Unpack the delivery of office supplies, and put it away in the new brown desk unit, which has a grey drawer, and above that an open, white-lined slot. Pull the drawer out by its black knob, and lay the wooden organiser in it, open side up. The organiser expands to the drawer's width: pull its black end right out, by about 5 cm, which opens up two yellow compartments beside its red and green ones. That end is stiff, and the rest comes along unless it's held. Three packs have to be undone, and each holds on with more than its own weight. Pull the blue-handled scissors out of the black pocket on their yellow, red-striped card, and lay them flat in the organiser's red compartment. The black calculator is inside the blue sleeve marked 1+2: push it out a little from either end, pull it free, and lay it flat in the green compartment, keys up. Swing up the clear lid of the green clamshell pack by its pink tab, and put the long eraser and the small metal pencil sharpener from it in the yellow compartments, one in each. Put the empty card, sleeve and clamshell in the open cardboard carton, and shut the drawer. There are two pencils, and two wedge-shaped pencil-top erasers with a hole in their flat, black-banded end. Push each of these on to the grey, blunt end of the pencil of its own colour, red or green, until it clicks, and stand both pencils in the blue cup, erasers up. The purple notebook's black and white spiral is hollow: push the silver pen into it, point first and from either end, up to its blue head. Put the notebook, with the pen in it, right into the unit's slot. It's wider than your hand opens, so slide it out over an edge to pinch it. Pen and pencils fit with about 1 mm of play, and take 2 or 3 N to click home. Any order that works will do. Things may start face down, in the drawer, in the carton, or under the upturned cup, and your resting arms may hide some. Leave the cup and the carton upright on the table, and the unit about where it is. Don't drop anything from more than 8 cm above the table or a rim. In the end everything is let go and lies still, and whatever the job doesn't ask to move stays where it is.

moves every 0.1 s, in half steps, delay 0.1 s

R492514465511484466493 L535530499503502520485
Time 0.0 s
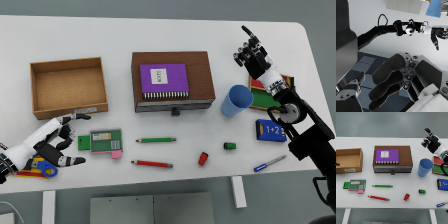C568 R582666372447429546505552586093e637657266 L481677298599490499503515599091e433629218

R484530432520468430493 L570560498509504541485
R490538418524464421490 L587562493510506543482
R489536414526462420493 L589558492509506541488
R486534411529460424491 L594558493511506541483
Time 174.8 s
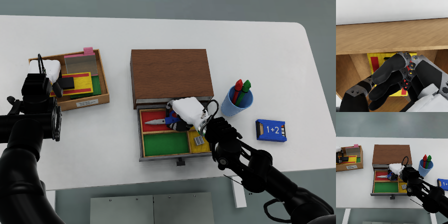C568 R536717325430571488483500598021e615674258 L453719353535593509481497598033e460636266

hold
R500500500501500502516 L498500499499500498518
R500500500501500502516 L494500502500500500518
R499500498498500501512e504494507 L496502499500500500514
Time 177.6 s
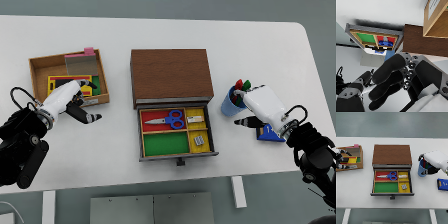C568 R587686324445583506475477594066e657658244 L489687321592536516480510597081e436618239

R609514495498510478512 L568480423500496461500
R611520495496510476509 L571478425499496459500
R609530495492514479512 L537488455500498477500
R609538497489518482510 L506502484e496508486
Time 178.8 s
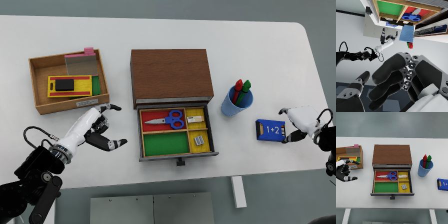C568 R631717323460592498502503600084e663653236 L500684309597516517481514597082e434620234

hold
hold
hold
R499512498
R500520500
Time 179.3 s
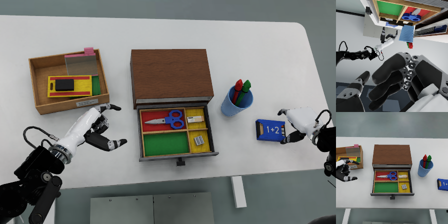C568 R630717323461592498501503600084e663654236 L500684309597516517481514597082e434620234

R501524498
R501518498
R499516498
R499516498
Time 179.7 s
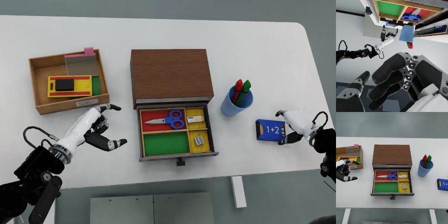C568 R630721323460592498501503600084e662655236 L500684309597516517481514597082e434620234

R501518498
R501518498
R501512498
R501504498
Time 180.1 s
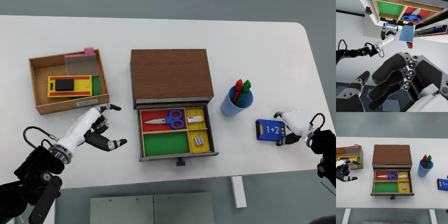C568 R630723323460592498501503600084e662656236 L500684309597516517481514597082e434620234

R502502499498500499460
R502502499498500499460
R501500502500500500460
R500500500500500500460
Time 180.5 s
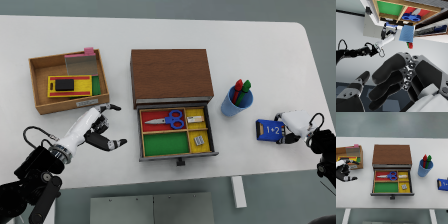C568 R631723323461592497501504600066e662656236 L500684309597516517481514597082e434620234

R500500500500500500460
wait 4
R500472500
R500444500
R491414505505494503490
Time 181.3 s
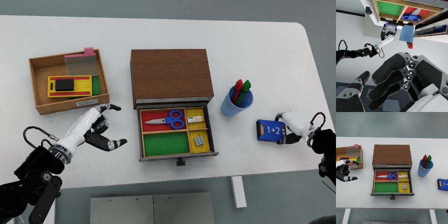C568 R630719322460592496501505600065e663654236 L500684309597516517481514597082e434620234

R483402505506488507490
R462404504506486509490
R443414503506486509490
R422430503506484509490
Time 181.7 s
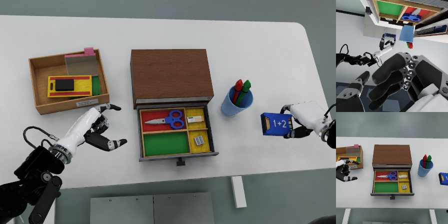C568 R622701322455589495492502600065e665649237 L500684309597516517481514597082e434620234

R412442503508486508490
R401456502507486511490
R395466502507486511490e476518540
R392476500506486509490e468522544 L541502491501500496500
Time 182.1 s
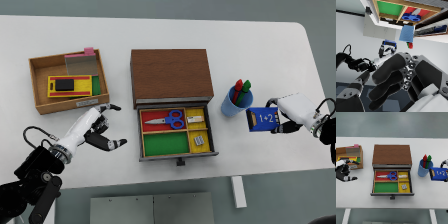C568 R601692322450586494482496598065e660652244 L501684310597516518480513597082e435622235

R392482500506486509490 L582504482504502491500
R390490501505486511490 L609506473503506487500
R390496499505484511490 L608510471503506487500
R392506500505484511490 L610508470503506487500
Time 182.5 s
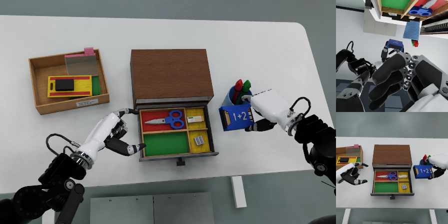C568 R580691322445583491472491596065e652658251 L519685306598508517482511598082e438630241

R394512500505486511490 L611508472503504487500
R435508499504492505490 L613510480502506485500e541588528
R477498500 L612512484502506485500e549598522
R501496504 L594526493499502488500
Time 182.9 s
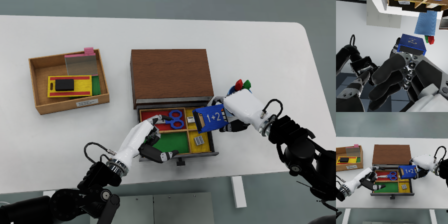C568 R569692321443581490468489594065e647662255 L538686304599501515485509598082e445642247

L585518506499504490500
L551508505
Re495508495 L521500501e512520499
Re495508495 L504498501e502510493
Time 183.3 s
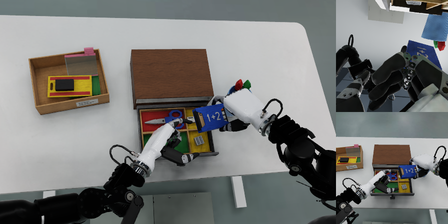C568 R569692322443582491468488594065e646662255 L548688305599496513487509599082e451651250

R495500497 L503506495
L503502497
hold
hold
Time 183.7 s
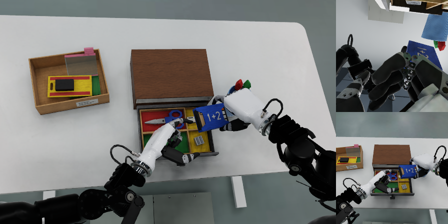C568 R569692322443581490468489594065e646663255 L548689304599496513487510599082e451652249

hold
hold
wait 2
L507500504498500501500
L517502510496502499500
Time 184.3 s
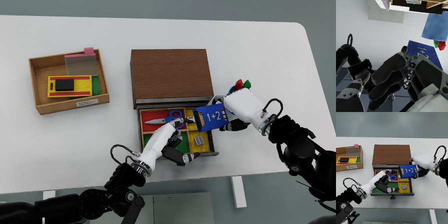C568 R569692322443582490468489594065e646663255 L549689305599497513487511599082e453653249

L523502510
L522504506e515530488
L522504504e515536479
L517516495
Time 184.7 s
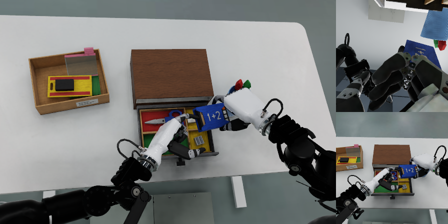C568 R569692322443582490468489594065e646663254 L553689308599496513487510599082e455656249

L515512496
L510504497
L510502497e509524479
L512504499e512530474
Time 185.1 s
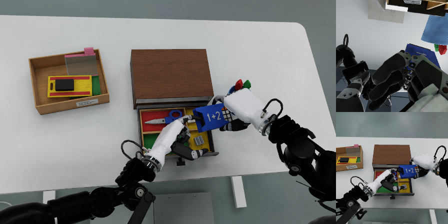C568 R569692322443582491468489594065e646663254 L555689308599496513488509599083e457660248

L513514494
L513514494
R496496499 L511510493
R496496499 L508508492e505512488
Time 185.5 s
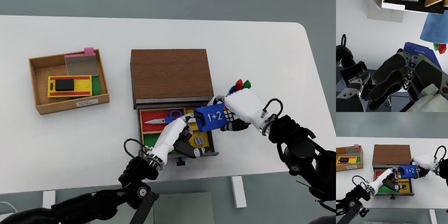C568 R570693322444582491469489594065e646663254 L556690309599496514487510599083e458662246

R493496498 L506506492e503512487
R493496496 L506508490
R493498498 L506508490
R493496498 L506506490
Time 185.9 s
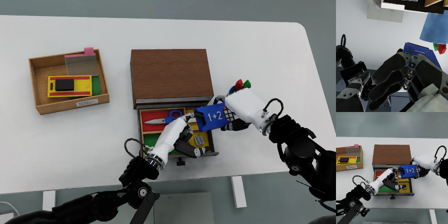C568 R570693322444582491468489594065e646663254 L556690309599496514487510599083e458663244

R493496498 L506506490
R493496498 L506506490
R493496498 L499506488
R493496498 L492506488
R493496498 L493506489
L496508495e501516475
L499508498e507522473
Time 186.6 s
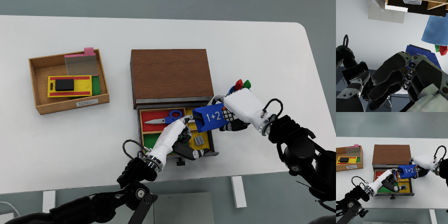C568 R569692322443581490468488594065e646663254 L555690308599496512488510599083e458664243

L507514494
L510508499
L513504501
L510504499e513516488
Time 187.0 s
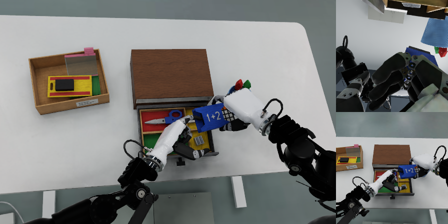C568 R569692322443582490468488594065e646663254 L556692308599496513488512599083e460667240

L506502498e508514485
L503506495
L501504498
hold
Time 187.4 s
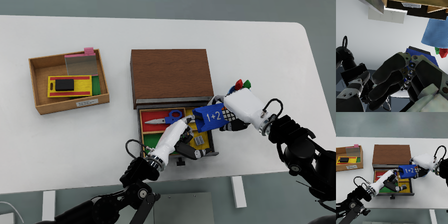C568 R569692322443582490468488594065e644662257 L557692308599496513488511599083e460668239

hold
R513488511478496481490 L475496490
R526476520458494460490 L447492481
R474476534464494458490 L426480495490498515500
R416500525467494461490e397324632 L419472507477496531500
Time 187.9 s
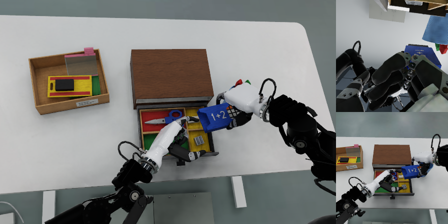C568 R570691324461586468466519592065e634652269 L549691306599500513487516598083e455663238

R399516517472494466490e373336599 L417466539478498539500
R407518531480500464490e334386562 L419480559476498542500
R438500525495498481490 L431502575475496544496
R473498499 L447522579473496547500
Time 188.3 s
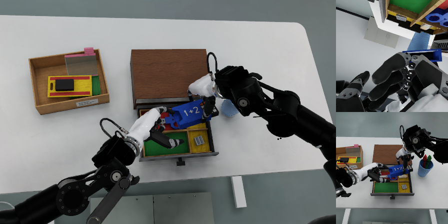C568 R551695326479585452468540586065e613631283 L532693314593536509477537590083e450645251

L493526558482498534500e542378615
Re501470502 L522500565500496525500e561410595
Re501470502 L535488536503500510500
R506494507 L523482515
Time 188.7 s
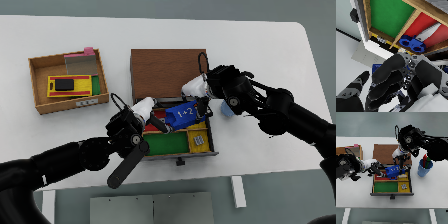C568 R551695326480586453468540586065e611629284 L534696322586550508470538588083e455632264

L503494503
R501504498
hold
hold
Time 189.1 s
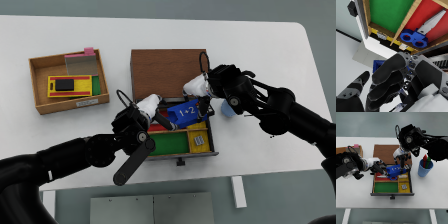C568 R552695326480586452469540586065e611628284 L534696322586550508470538588083e457631265

hold
hold
hold
hold
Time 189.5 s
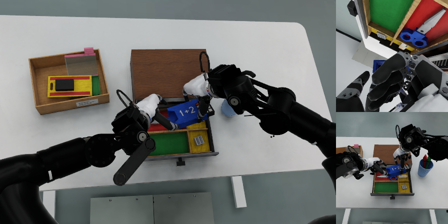C568 R552695326480586452469540586065e611628284 L534695322586550508470538588083e457632265

L506504500
L513508501
L517508502
L511504501e514476515
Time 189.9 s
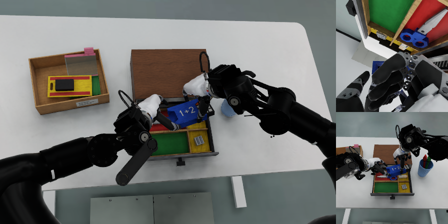C568 R552695326480586452469540586065e611628284 L536696322586550508470538587083e458631266

L508504500e512470515
L513490511506500498500
L514498505
L513506501e516484512
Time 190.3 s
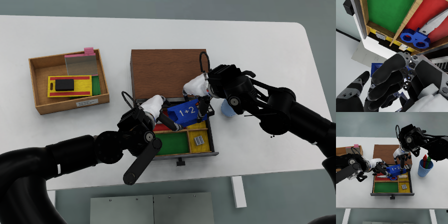C568 R552695326480586452469540586065e611628284 L538698322586549508469539587083e461628269

L509506502e516476514
L510490508
L505492505
L502498501502500499460
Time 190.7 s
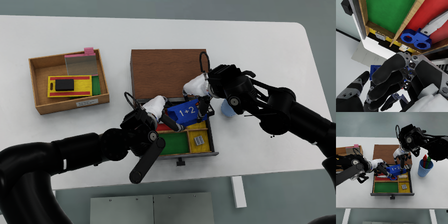C568 R552695326480586452469540586065e611628284 L539698323587549509470538587083e462626270

L502500499502500499460
L500500500500500500460
L500500500500500500460
L500500500500500500460
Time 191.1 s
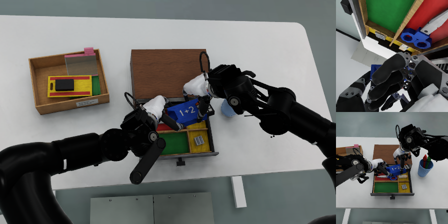C568 R552695326479586453469540586065e611628284 L539698323587549509470538588066e462626270

hold
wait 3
R498500501500500500527
R498500501500500500527
R500500500500500500518
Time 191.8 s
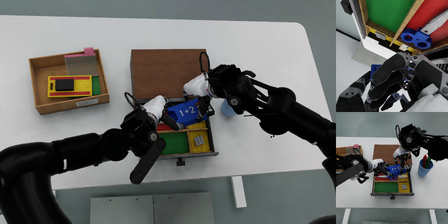C568 R551695326480585452468540586082e611628284 L539698323587549509470538588066e462626270

R501500502500500500505
hold
hold
hold
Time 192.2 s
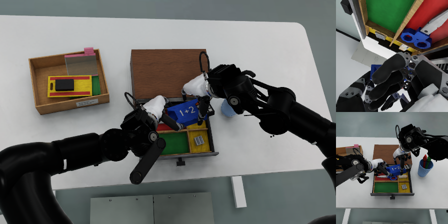C568 R552694326480585452468541586084e611626284 L539698323587549509470537588066e463626271

R506474515 L507500517506502498490
R513450525 L513502532512504497490
R527428540501508512496 L526474557514506496490
R541422545498514523500e548442495 L533446576512506497490
R563434555497516526495e556446491 L525454553510502497490e532468518
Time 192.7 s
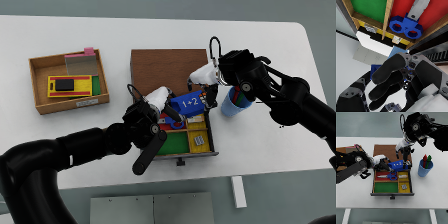C568 R557681333468581451468539586083e616621283 L543692335588546511473531591066e466625272

R578444566498516523500 L511484516e520472511
R583476562496518530494 L507492502
R583500560495520535495 L505492503
R545538527495518526500
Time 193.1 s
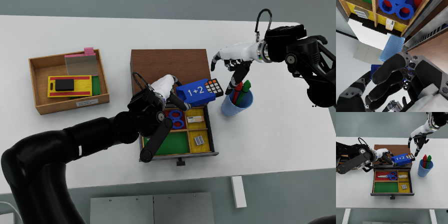C568 R570676344448572454469534589076e624618282 L544691336588546511473529592066e469623274

R501560498496514518500
R485544483494504510500e510512497
R498516492e500494500 Le505488503
Le505488503
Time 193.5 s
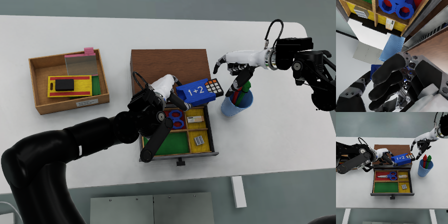C568 R570683344440566456472534590076e628622281 L543692336588546511473530591066e469622274

L503494503
hold
L498504499
hold
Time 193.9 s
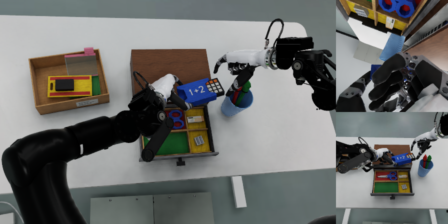C568 R570683344440566456472534590076e628622281 L544691336588546511473529592066e469621274

hold
hold
hold
R495506497502500499500
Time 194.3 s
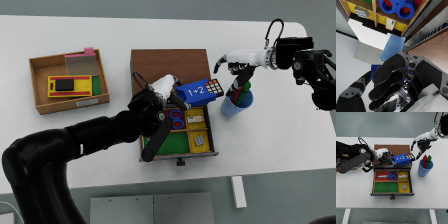C568 R570683344440567456472534590076e628622281 L544691336588546511473529592066e469621274

R492510494
R489514489
R490512492502498501500
R490512492
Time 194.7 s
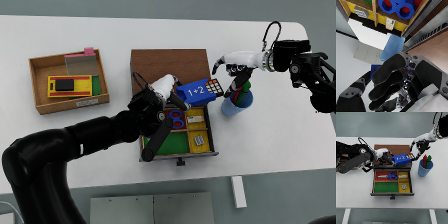C568 R568685343440567457472532590076e628623281 L544691336588546511473529592066e469621274

R491512490
R492512492
R495506495
R497504497
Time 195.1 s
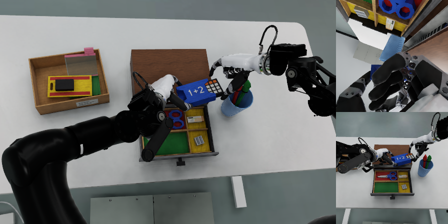C568 R568686343440568457472532591076e629623281 L544691336588546511473529592066e469621274

R497502497500500500460
R497502497500500500460
R497502497501500502460
R497502497501500502460
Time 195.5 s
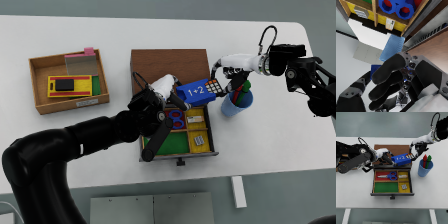C568 R568687343440568458472531591054e629623281 L544691336588546511473529592066e469621274

R497500497498500501460
Re496492501
hold
hold
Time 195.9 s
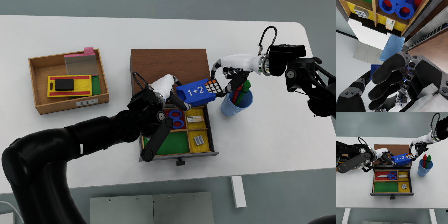C568 R568687342439567458472532591054e629623281 L544691336588546511473529592066e469621274

hold
hold
R504500501 L496500499
R511498503 L491500498
R519496507 L487502497
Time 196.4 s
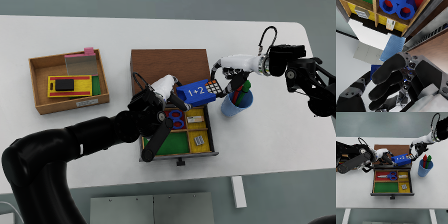C568 R567686342439567457471532590054e629623281 L544691336588546511474529592066e469621274

R525498510 L484504496
R539498514 L474508495
R553496519 L463512493
R565496526502506493490 L455518494497496505490e481488491
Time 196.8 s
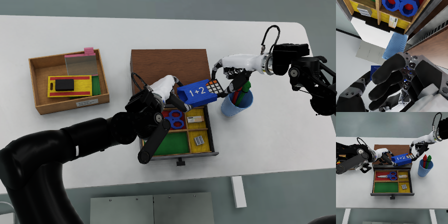C568 R573686343439566456470532590054e630622281 L541691334589545510475529592066e467620273

R554494523 L461514494e483488490
R533496514 L475504500
R517498508 L486502502
R509500504 L490504501
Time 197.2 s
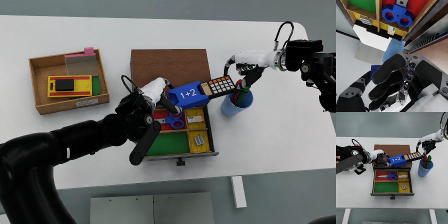C568 R577685345439567457471532590054e631621280 L538692333588546510474529592066e465619272

R509502504 L492504502
R509502504 L492504502
R509502504 L492504502
R507500504 L492502502
R505500503 L494502502
L496502501
